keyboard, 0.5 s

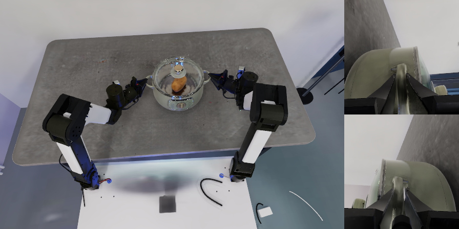R 173 747 593, -76 15 64, 19 98 -1, 12. L -131 749 565, 59 17 79, 22 -98 4, 12. Camera 867, -1 89 46, 100 1 0

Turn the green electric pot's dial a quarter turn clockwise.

R> f2 k1 z25 L> d1 f1 k1 z24
